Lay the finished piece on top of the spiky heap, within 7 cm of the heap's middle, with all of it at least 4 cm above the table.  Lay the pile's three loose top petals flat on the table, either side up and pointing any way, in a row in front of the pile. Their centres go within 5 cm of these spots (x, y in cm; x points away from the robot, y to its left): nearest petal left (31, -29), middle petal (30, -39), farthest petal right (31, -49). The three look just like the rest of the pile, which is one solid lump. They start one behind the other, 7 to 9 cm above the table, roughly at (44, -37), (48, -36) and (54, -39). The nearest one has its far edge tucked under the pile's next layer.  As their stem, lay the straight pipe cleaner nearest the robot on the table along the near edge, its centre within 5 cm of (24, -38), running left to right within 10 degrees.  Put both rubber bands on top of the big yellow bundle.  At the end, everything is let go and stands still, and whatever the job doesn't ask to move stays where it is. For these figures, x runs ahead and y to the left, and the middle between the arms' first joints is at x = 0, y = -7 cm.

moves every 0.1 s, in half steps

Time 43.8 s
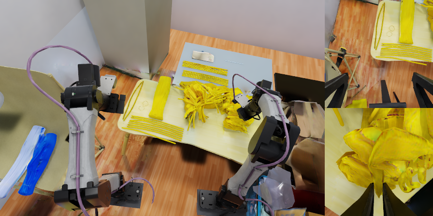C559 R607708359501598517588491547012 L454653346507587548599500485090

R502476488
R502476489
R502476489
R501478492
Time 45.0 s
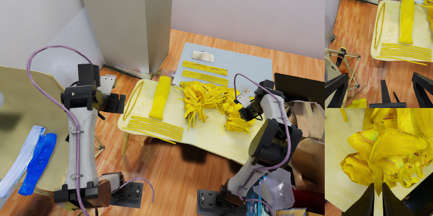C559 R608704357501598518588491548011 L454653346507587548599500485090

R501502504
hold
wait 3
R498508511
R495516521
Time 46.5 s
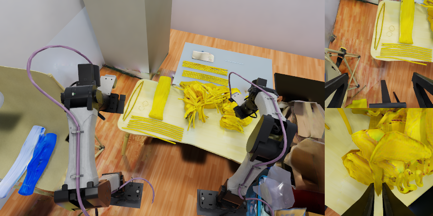C559 R603708361499599516588493548011 L454653346507587548599500485090

R498512527
R500512526
R502512524
R502512524
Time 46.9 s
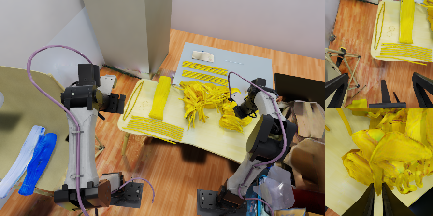C559 R603708362499599516588493547011 L454653346507587548599500485090

R502512524
R503510522
R505506515
R504502510
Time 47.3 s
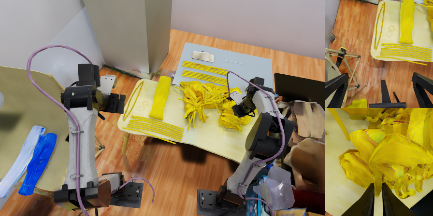C559 R603709364499599517588492547011 L454653346507587548599500485090

R503500506
hold
hold
R504498497
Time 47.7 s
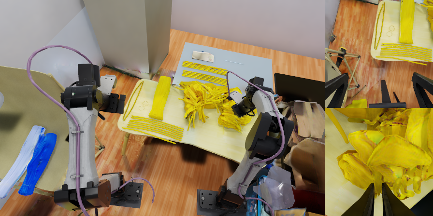C559 R603709365500598518588491547011 L454653346507587548599500485090

R503498495
R503498495
R503498495
R501498496
R501498496
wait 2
R501500504
R500504510
R500504514
R500508512
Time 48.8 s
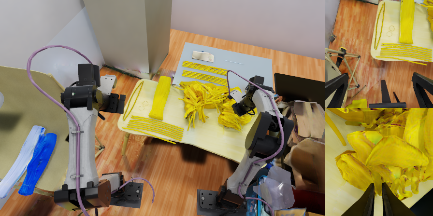C559 R603709367500598519588491547011 L454653346507587548599500485090

R497508505
R496506501
R496506499
R496506499
R496506499
R496506501
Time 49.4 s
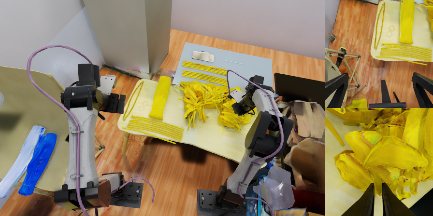C559 R604710367501598518588491547011 L454653346507587548599500485090

R496504501
R496504501
R496502501
R496502501
R496502501
R496500501
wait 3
R500500498507496493500
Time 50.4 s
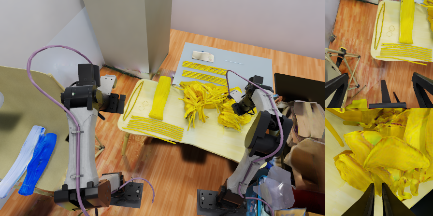C559 R603710367501598518588491547011 L454653346507587548599500485090

R501500496516492485500
R505498491521490478500
R509484494528488473500
R512480496528486471500
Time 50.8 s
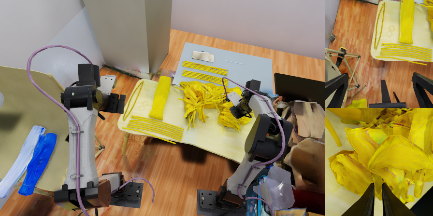C559 R603712367507597525586481548011 L454653346507587548599500485090

R515480494528486471500
R517480491526486470500
R518480489526488470500
R515480492519490477500
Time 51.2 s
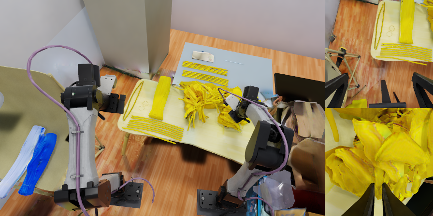C559 R604712365517591538579464551010 L454653346507587548599500485090

R514478496514494484500
R512478498508498489500
R510478496507498491500
R509480494505500491500
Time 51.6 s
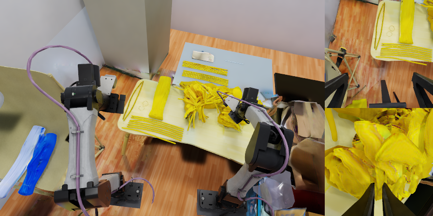C559 R604712366518589541576461551010 L454653346507587548599500485090

R509480492505500493500
R509482494503500493500
R508486497
R506494499
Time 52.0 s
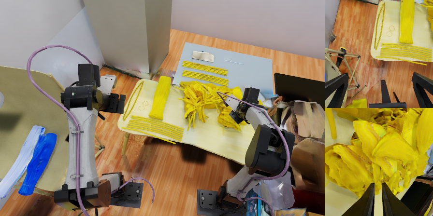C559 R605710365521588543575458551010 L454653346507587548599500485090

R504500497
hold
hold
R497488492500500502514
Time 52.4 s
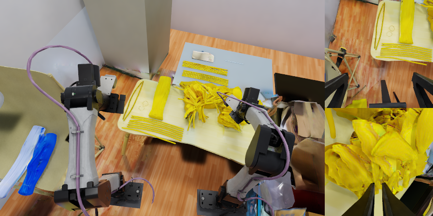C559 R605709365521588543575457551013 L454653346507587548599500485090

R492474485
R491468481500500502494
R488472478498500502487
R491490481494500503493
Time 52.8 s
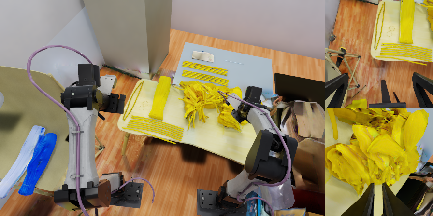C559 R605703364522586546574455549011 L454653346507587548599500485090

R493504483492500503500
R494510487492502503500
R494510491494502503500
R495508493
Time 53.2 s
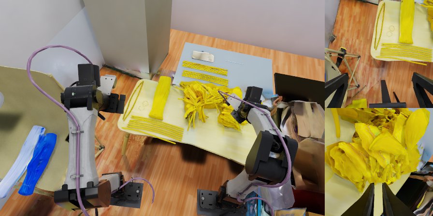C559 R604703363522587545574456550011 L454653346507587548599500485090

R495508493
R497508492
R497506494
R497504496
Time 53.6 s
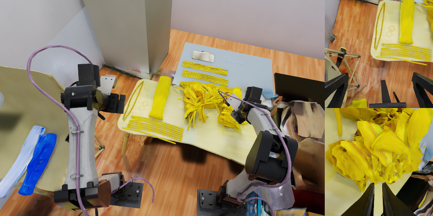C559 R604704363521588543575457550011 L454653346507587548599500485090

R498504498
hold
hold
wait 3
R494504511500498500508
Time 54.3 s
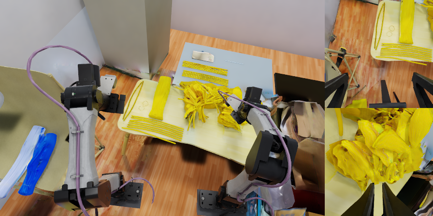C559 R604704362521588543575457550013 L454653346507587548599500485090

R487508520500498500508
R486512525
R490516528
R503516530
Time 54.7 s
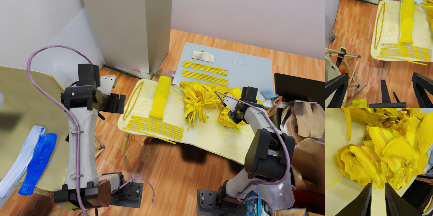C559 R600707363519589541575459553018 L454653346507587548599500485090

R511512533
R514508534506502497500
R516508534508502497500
R513506532508502497500
